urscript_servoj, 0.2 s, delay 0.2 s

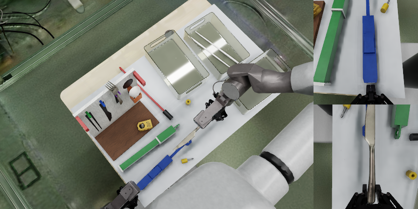R joints 43 88 -89 -114 6 14 41, 216 -332 72, -1 21 -98, 100 3 0, 17. L joints 16 44 37 -106 9 12 -42, 190 70 14, 4 -67 -74, -100 -6 0, 0. Camera 109 34 1206, 23 -20 -95, -64 -77 0
servoj([0.7419, 1.5439, -1.5526, -1.9917, 0.0965, 0.2515, 0.7159]) # right
rq_move(193) # right
servoj([0.2707, 0.7706, 0.6459, -1.8548, 0.1632, 0.2088, -0.7275]) # left
rq_move(255) # left

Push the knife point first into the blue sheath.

servoj([0.7083, 1.4623, -1.5816, -1.9265, 0.0776, 0.2520, 0.6661]) # right
rq_move(255) # right
servoj([0.2706, 0.7646, 0.6484, -1.8483, 0.1650, 0.2091, -0.7244]) # left
